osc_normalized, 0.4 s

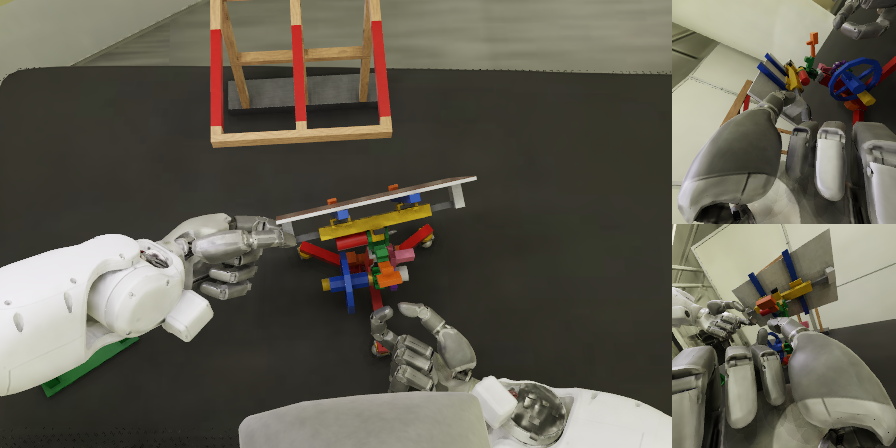R 345 -35 179, 69 44 57, 27 -89 36, 7, tips -44 -83 192, -42 -96 192, -28 -73 100, -8 -77 94, 10 -85 84. L 418 98 221, 3 -99 -10, 36 10 -93, 17, tips -46 80 192, -46 106 191, -28 77 99, -7 79 94, 11 85 83. Camera 170 35 1015, 32 1 -95, 2 -100 0

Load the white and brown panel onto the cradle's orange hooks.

[-0.003, 0.003, -0.002, 0.001, 0.003, 0.002, 0.86, 0.000, 0.000, 0.000, 0.000, 0.000, 0.000, 0.000, 0.000, 0.000, 0.000, 0.000, 0.000, 0.000, 0.000, 0.000, -0.008, -0.002, 0.004, 0.023, -0.102, 0.000, 1.00, 0.000, 0.000, 0.000, 0.000, 0.000, 0.000, 0.000, 0.000, 0.000, 0.000, 0.000, 0.000, 0.000, 0.000, 0.000]
